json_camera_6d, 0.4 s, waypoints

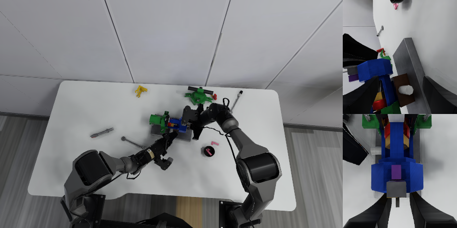R 87 50 919, -38 27 88, 19 -91 36, 27. L 3 116 923, 68 -39 62, -34 58 74, 70. Camera 958, -1 -38 -92
{"right": {"position": [0.087, 0.050, 0.919], "rotation": [-0.905, -0.303, -0.298, 0.188, -0.914, 0.358], "gripper": 0.027}, "left": {"position": [0.003, 0.116, 0.923], "rotation": [0.651, 0.712, -0.263, -0.339, 0.582, 0.739], "gripper": 0.070}}

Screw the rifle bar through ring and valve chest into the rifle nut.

{"right": {"position": [0.113, 0.051, 0.889], "rotation": [-0.906, -0.305, -0.294, 0.188, -0.911, 0.368], "gripper": 0.027}, "left": {"position": [0.003, 0.116, 0.923], "rotation": [0.654, 0.712, -0.257, -0.339, 0.579, 0.741], "gripper": 0.070}}
